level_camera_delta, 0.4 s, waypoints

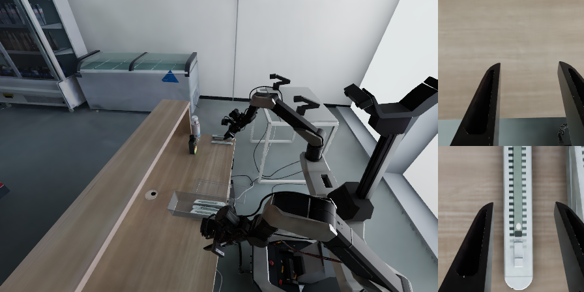R 43 805 1106, -65 75 10, 15 -1 99, 34. L -42 728 340, -70 70 12, 17 0 99, 33. Camera 864, 0 62 78, 100 0 0

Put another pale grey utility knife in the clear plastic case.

R510548497499500498466 L500500500500500500501
